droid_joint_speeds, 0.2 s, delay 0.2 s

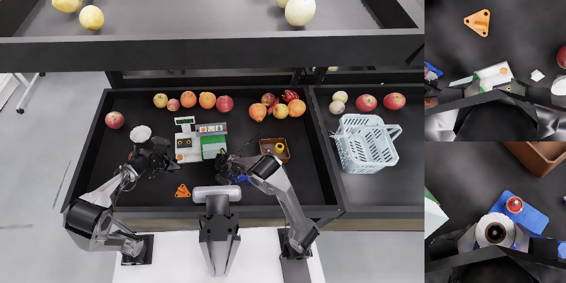R joints 42 130 -73 -43 45 -66, 364 -113 53, 38 -32 -87, -62 -78 2, 54. L joints -21 85 -49 -1 36 0, 304 180 205, 37 -15 -91, 34 94 -2, 50. Camera -160 -4 1084, 54 0 -84, -3 -100 -2

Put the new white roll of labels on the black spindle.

[0.00, 0.07, 0.01, -0.07, -0.06, 0.09, 0.84, 0.00, 0.00, 0.00, 0.00, 0.00, 0.00, 0.43]
